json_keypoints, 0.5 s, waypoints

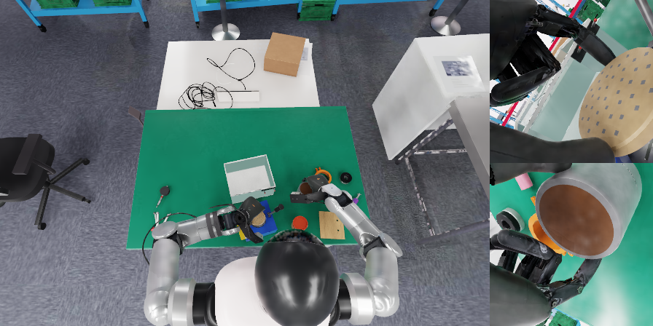R 441 -242 88, -2 9 -100, 99 16 0, 71, tips 36 116 131, 48 169 149, 30 99 79, 7 105 80, -18 110 73. L 312 17 119, 17 20 -96, -72 69 2, 63, tips 85 -115 113, 95 -163 139, 48 -91 76, 27 -99 79, 11 -103 74. Camera 51 53 1287, 42 0 -91, -4 -100 -2
{"right": {"points": [442.7, -252.9, 207.3, 395.8, -249.2, 87.9, 485.7, -235.0, 87.7], "thumb": [35.7, 116.1, 131.1], "index": [47.7, 169.4, 148.7], "middle": [29.9, 99.1, 79.4], "ring": [6.7, 105.3, 80.1], "little": [-18.3, 110.3, 73.1]}, "left": {"points": [292.1, -7.1, 235.0, 282.5, 46.0, 120.0, 342.5, -11.7, 118.5], "thumb": [85.4, -115.0, 113.1], "index": [94.8, -163.2, 138.6], "middle": [47.6, -91.2, 75.6], "ring": [27.3, -98.9, 79.3], "little": [11.0, -103.4, 74.3]}}

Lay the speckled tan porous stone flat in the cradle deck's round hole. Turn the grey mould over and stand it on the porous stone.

{"right": {"points": [442.8, -253.0, 207.3, 417.8, -245.8, 87.9, 463.8, -238.5, 87.8], "thumb": [35.7, 116.0, 131.2], "index": [47.6, 169.3, 148.8]}, "left": {"points": [291.3, -9.8, 220.7, 297.9, 28.6, 105.4, 326.7, 0.7, 104.7], "thumb": [85.7, -114.3, 113.7], "index": [94.8, -162.7, 138.7]}}
